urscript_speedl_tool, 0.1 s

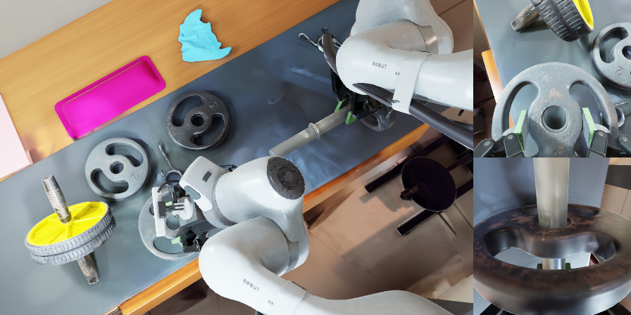R 239 927 347, -3 95 -30, 52 -24 -82, 28. L -126 922 108, -59 80 -10, -18 -1 98, 68. Camera 1005, 0 97 26, 100 0 0

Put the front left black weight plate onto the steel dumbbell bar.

speedl(in_tool([0.000, 0.000, 0.000, 0.00, 0.00, 0.00]), a=5) # right
rq_move(255) # right
speedl(in_tool([0.000, 0.000, 0.000, 0.00, 0.00, 0.00]), a=5) # left
rq_move(173) # left
